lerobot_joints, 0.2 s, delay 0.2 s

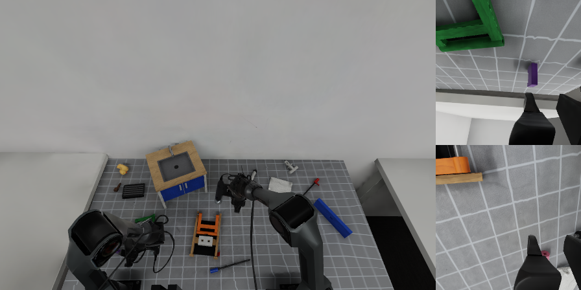R joints 34 116 -70 -20 39 -32, 359 -113 69, 23 -9 -97, 95 -17 24, 34. L joints -40 104 -26 39 56 12, 150 321 74, -3 70 -71, -100 -3 0, 29. Camera -78 -27 965, 63 1 -78, 1 -100 0
{"right_j1.pos": 34.3, "right_j2.pos": 116.4, "right_j3.pos": -70.3, "right_j4.pos": -20.0, "right_j5.pos": 38.9, "right_j6.pos": -31.6, "right_grip.pos": 34, "left_j1.pos": -40.1, "left_j2.pos": 104.0, "left_j3.pos": -25.5, "left_j4.pos": 38.7, "left_j5.pos": 56.1, "left_j6.pos": 11.8, "left_grip.pos": 29}

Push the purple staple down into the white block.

{"right_j1.pos": 34.2, "right_j2.pos": 116.6, "right_j3.pos": -70.4, "right_j4.pos": -19.8, "right_j5.pos": 38.9, "right_j6.pos": -31.6, "right_grip.pos": 35, "left_j1.pos": -40.0, "left_j2.pos": 106.4, "left_j3.pos": -23.8, "left_j4.pos": 42.5, "left_j5.pos": 53.2, "left_j6.pos": 8.8, "left_grip.pos": 28}
